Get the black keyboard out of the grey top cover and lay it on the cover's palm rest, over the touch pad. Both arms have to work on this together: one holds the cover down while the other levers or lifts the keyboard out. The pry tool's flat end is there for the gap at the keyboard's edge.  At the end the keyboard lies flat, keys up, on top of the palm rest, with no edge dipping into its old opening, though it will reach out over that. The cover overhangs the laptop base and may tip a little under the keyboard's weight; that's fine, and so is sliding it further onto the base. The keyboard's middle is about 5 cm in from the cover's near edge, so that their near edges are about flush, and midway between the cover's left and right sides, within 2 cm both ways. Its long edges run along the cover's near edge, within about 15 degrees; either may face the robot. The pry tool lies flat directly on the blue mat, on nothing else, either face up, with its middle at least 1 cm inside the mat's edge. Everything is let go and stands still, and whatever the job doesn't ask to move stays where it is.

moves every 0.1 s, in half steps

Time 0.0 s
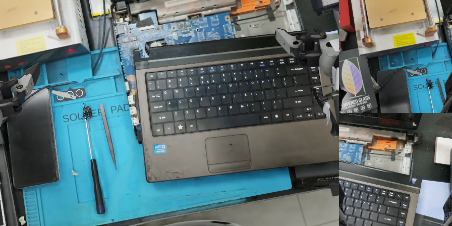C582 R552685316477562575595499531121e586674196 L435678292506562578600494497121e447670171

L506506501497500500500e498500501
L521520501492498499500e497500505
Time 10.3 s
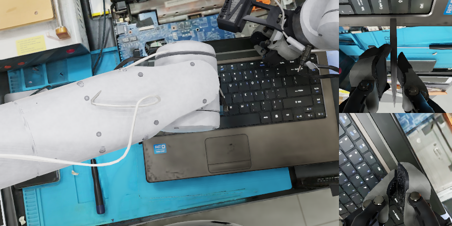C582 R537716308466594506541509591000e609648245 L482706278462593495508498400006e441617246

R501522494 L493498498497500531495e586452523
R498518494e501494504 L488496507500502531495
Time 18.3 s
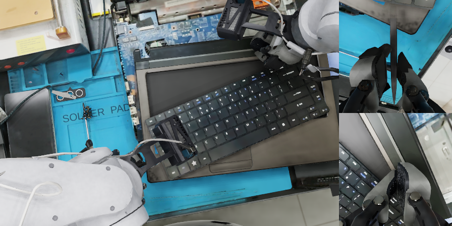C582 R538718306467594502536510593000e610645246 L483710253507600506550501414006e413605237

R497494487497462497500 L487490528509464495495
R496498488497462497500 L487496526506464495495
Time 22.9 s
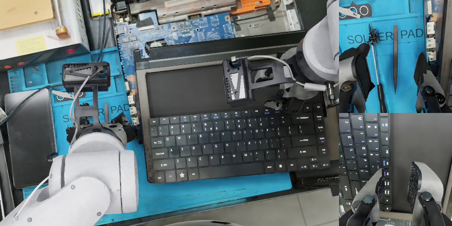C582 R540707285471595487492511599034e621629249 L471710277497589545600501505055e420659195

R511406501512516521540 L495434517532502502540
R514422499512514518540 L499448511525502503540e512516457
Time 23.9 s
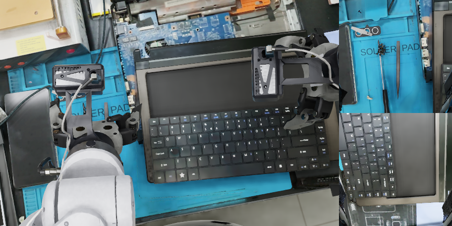C582 R542692285458591497500503600119e631622241 L470701279496581559600502504120e421662187

hold
hold
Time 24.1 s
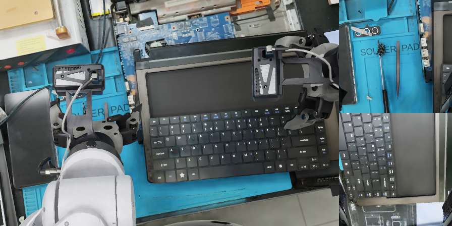C582 R542692285458591497500503600119e631622241 L470701279496581559600502504120e421662187

hold
hold
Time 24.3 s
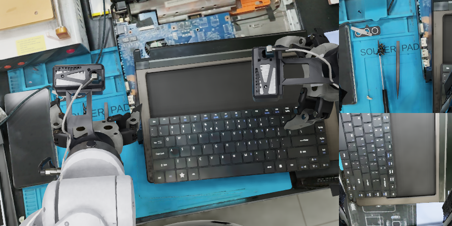C582 R542692285458591497500503600119e631622241 L470701280496581559600502504120e421662187

hold
hold
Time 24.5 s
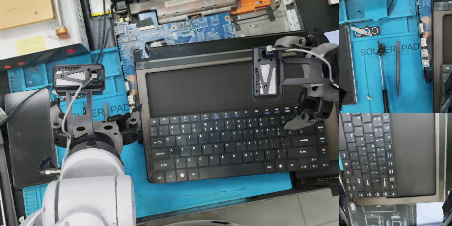C582 R542692285458591497500503600119e631622241 L471701280496581559600502504120e421662187

hold
hold
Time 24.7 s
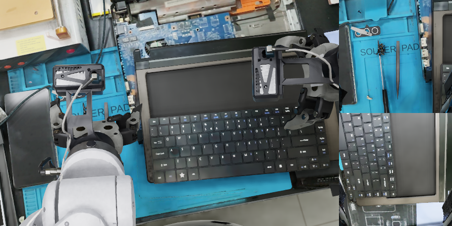C582 R542692285458591497500503600119e631622241 L471701280496581559600502504120e421662187

hold
hold
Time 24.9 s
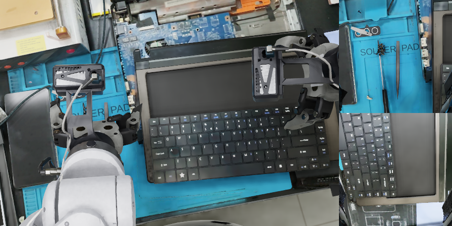C582 R542692285458591497500503600119e631622241 L471701280496581559600502504120e421662187

done
